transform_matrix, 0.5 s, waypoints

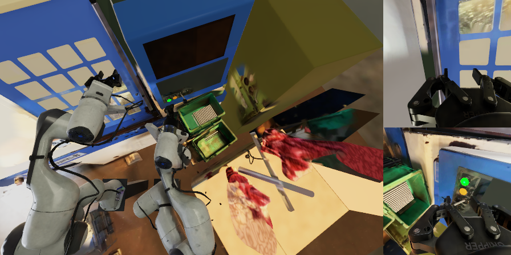R 472 -318 491, 87 -2 -50, 48 29 83, 50. L 573 -43 672, 94 9 -34, -10 100 0, 60. Camera 157 -420 1206, 28 0 -96, 0 -100 0
right matrix: -0.123 0.484 0.866 0.472 0.958 0.286 -0.023 -0.318 -0.259 0.827 -0.499 0.491; gripper: 0.050
left matrix: -0.339 -0.099 0.935 0.573 -0.039 0.995 0.092 -0.043 -0.940 -0.005 -0.342 0.672; gripper: 0.060

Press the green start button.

right matrix: -0.128 0.479 0.868 0.469 0.957 0.289 -0.018 -0.317 -0.259 0.829 -0.496 0.492
left matrix: -0.340 -0.097 0.935 0.573 -0.039 0.995 0.089 -0.043 -0.940 -0.006 -0.342 0.672
